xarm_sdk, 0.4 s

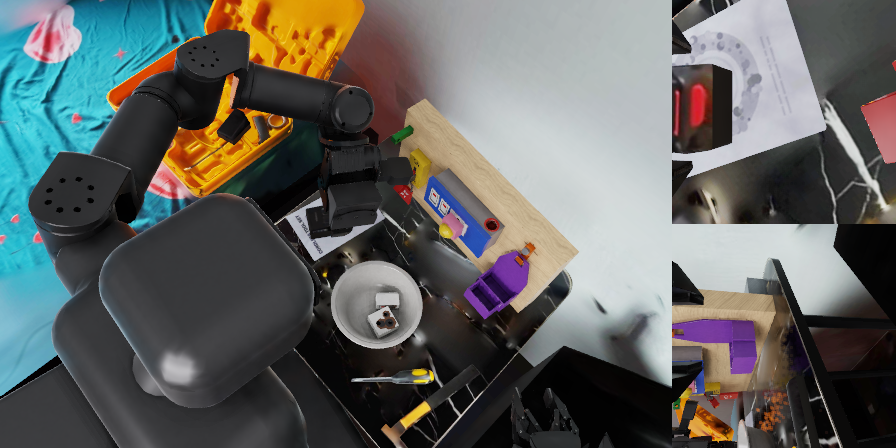R 383 -294 131, 59 69 -42, -76 65 -1, 42. L 394 213 26, -12 8 -99, -48 -88 -1, 78. Camera 33 -205 1086, 30 34 -89, 75 -66 0
right.set_servo_cartesian([382.6, -293.7, 131.3, -179.1, 65.2, -129.7])
right.set_gripper_position(342)
left.set_servo_cartesian([394.2, 213.0, 25.5, -179.6, 8.3, -28.6])
left.set_gripper_position(637)

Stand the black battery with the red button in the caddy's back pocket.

right.set_servo_cartesian([382.6, -293.5, 131.2, -179.4, 65.2, -129.8])
right.set_gripper_position(340)
left.set_servo_cartesian([393.6, 212.0, 23.6, -179.7, 8.3, -28.6])
left.set_gripper_position(642)
